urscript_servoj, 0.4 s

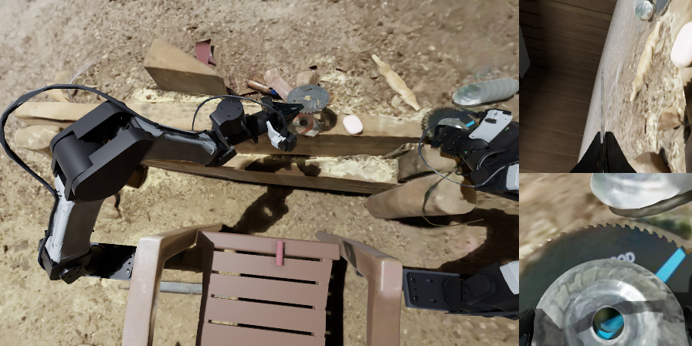R joints -15 117 36 51 -2 -1, 432 -538 7, 85 -19 -50, -22 -98 0, 92. L joints -45 140 80 63 18 76, 406 -55 118, 45 -89 4, -19 -13 -97, 2. Camera 60 1 564, 34 6 -94, 8 -100 -4
servoj([-0.2584, 2.0356, 0.6205, 0.8884, -0.0409, -0.0197]) # right
rq_move(15) # right
servoj([-0.7887, 2.4480, 1.3959, 1.0933, 0.3147, 1.3283]) # left
rq_move(249) # left

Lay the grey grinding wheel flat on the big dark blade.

servoj([-0.2591, 2.0408, 0.6172, 0.9150, -0.0445, -0.0234]) # right
rq_move(59) # right
rq_move(255) # left
